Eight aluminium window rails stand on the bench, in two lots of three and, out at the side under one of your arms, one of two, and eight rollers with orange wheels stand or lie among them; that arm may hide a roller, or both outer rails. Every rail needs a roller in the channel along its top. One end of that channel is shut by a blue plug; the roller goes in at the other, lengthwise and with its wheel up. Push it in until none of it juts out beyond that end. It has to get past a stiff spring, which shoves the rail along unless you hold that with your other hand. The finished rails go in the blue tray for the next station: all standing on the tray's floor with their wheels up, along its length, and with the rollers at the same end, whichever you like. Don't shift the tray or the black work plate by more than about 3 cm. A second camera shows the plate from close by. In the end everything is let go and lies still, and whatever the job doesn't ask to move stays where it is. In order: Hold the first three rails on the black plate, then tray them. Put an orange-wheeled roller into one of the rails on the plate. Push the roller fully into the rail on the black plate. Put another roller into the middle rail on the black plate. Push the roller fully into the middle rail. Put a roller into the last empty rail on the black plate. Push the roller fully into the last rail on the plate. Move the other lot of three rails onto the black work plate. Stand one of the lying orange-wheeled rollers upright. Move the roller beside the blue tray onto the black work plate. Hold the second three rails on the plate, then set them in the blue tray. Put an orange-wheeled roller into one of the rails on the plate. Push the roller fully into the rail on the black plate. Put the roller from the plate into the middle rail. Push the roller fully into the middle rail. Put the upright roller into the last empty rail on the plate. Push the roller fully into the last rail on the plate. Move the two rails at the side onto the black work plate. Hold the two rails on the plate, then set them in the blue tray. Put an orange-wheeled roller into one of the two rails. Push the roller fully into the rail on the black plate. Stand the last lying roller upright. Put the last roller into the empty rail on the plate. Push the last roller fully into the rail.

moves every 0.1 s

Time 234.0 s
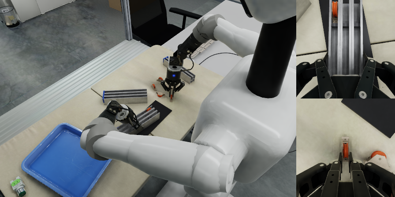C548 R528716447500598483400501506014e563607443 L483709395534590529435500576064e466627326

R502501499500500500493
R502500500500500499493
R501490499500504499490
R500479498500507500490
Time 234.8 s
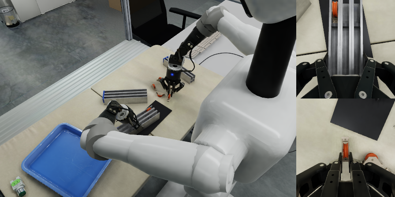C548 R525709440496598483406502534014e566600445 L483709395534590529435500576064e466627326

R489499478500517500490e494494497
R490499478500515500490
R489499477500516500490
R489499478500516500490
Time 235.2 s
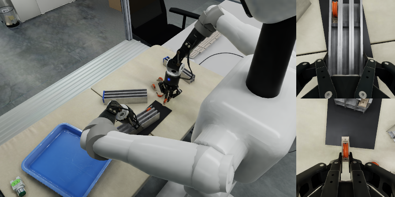C548 R520708432492599486418501557014e564599444 L483709395534590529435500576064e466627326

R494499485499509500490
R496500488499507500490
R494500487500509500490
R495500486499509500490
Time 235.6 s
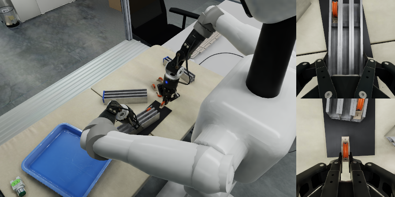C548 R517708428490599487425501567014e564600444 L483709395534590529435500576064e466627326

R496501489499507500490
R497501492500504500490
R496500492500503500490
R496500493499504500490
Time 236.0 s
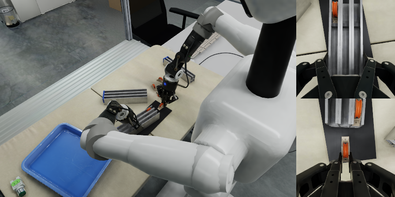C548 R515708425488598487432501573014e563600443 L483709395534590529435500576064e466627326

R496501493499504500490
R496501493500503500490
R498501495
R500500497
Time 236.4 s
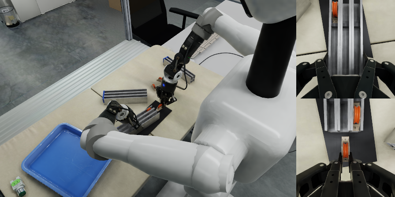C548 R513708423487598488434501575014e562601443 L483709395534590529435500576064e466627326

hold
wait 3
R499501498500502500490
R498501496500504500490
R497501494
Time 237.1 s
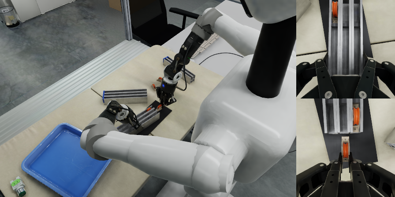C548 R513708422487598488437501578014e561601442 L483709395534590529435500576064e466627326

R496501494
R495500495
R496500498
R498501500
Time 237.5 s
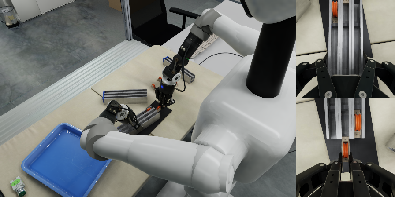C548 R511708420487598488437501577014e560602442 L483709395534590529435500576064e466627326

R499501500
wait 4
R497502498
R493503495
R489502490
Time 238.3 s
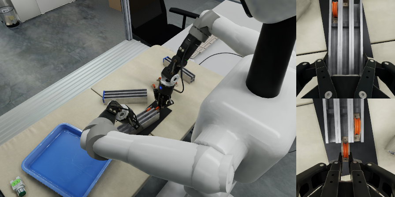C548 R510708419487598488437501578014e559602441 L483709395534590529435500576064e466627326

R486501488
R492501491499499499514
R498501497500499500510
R501501500500500500507
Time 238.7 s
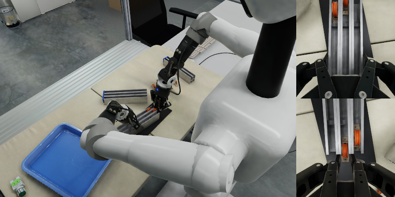C548 R506709417487598488437501578022e556603439 L483709395534590529435500576064e466627326

hold
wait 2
R509503507500498500500
R516505513
R515504512500498499500
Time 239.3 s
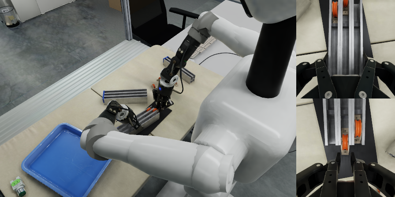C548 R510710419488598487435501576022e558603440 L483709395534590529435500576064e466627326

R507502504500499499483
R501500502500500500483
R500500501500500500491
hold
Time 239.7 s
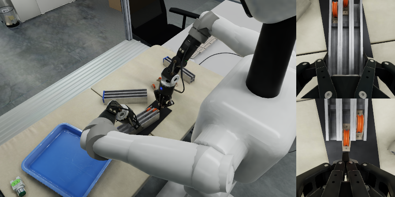C548 R511710420488598487435502576001e559603441 L483709395534590529435500576064e466627326

hold
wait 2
R495500496
R491499493
R490499491
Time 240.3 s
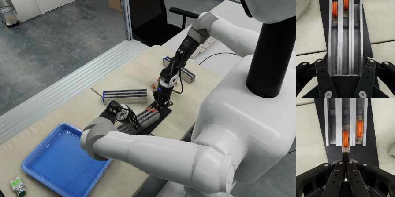C548 R509710418488598487435502576001e557604440 L483709395534590529435500576064e466627326

R492499493
R495499496
R495499497
R493499495
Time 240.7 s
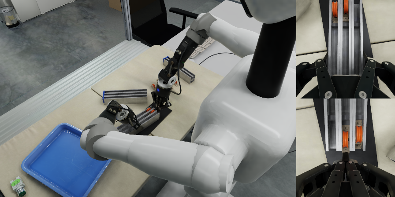C548 R507710417489599488435502576001e556604439 L483709395534590529435500576064e466627326

R492498493
R491497492
R493498494
R495498495
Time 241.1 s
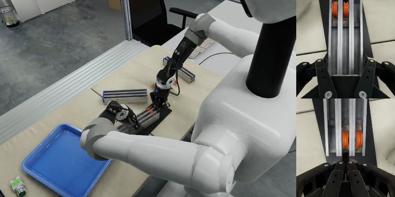C548 R506710416489599488435502576001e555604438 L483709395534590529435500576064e466627326

R495498495e502503501
R495498495e502503501
R495498495
R496498496
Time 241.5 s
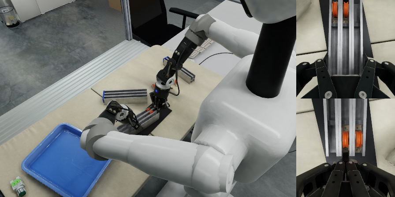C548 R506710416490599489435502576001e555605438 L483709395534590529435500576064e466627326

R496498495
R496498495
R496498496
R496498496
R495498496
R496498495499500502505
R496498495
R496497495
R496497496
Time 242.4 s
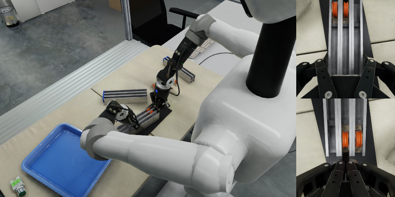C548 R506710416489599489435501576001e555605438 L483709395534590529435500576064e466627326

R496498496
R502499501
R509500506
R512499516499505500527
R511497525500511500527 L498500499
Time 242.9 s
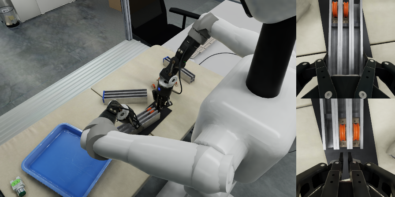C548 R508710419488598487437502578012e558605440 L484708395534589529436500577064e466627326

R506497529501516500516 L497500499
R504497530500518500500 L498500500
R503498531500518500500 L497500500
R504499532501518500500 L497500499
